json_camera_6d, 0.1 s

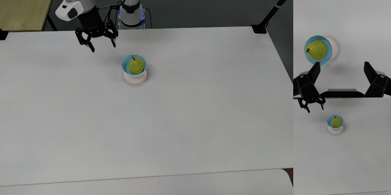R -173 -200 710, 20 59 78, -98 18 12, 89. Camera 755, 2 -43 -90
{"arm": {"position": [-0.173, -0.200, 0.710], "rotation": [0.069, 0.790, -0.609, -0.977, 0.178, 0.119], "gripper": 0.089}}

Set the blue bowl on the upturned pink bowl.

{"done": true}
